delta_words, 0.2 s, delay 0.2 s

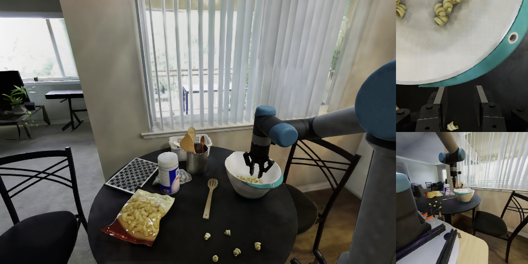R 258 518 701, 0 100 0, 80 0 -61, 27. Camera 744, 0 41 91, 100 0 0

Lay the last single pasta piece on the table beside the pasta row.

R right 6 down 34 away 116 cw 11 tipleft 7 open 1
